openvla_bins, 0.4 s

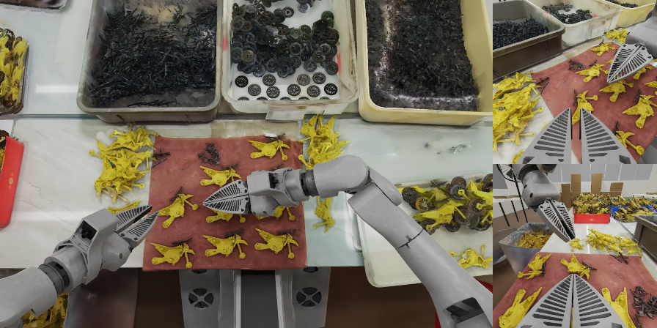R -88 95 780, -89 22 40, -10 -95 30, 0. L -222 114 748, 39 -30 87, 81 56 -18, 14. Camera 830, 0 -30 -95

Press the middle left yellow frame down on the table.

128 128 129 128 128 128 0 128 128 128 128 128 128 33
